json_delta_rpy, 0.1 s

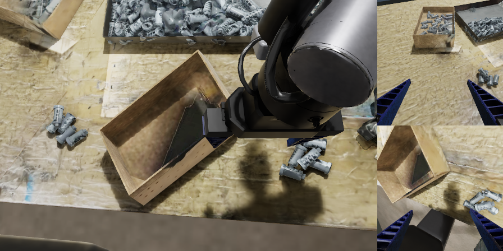R 291 -107 99, -8 43 -90, 12 -89 -44, 103. L 342 413 138, 75 -32 -58, -39 -92 1, 103. Camera 157 -195 714, 24 27 -93, 7 -96 -26

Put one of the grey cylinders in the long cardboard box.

{"right": {"position": {"x": 2.4, "y": -10.7, "z": -2.0}, "rotation": {"roll": -4.2, "pitch": 0.0, "yaw": -2.2}}}
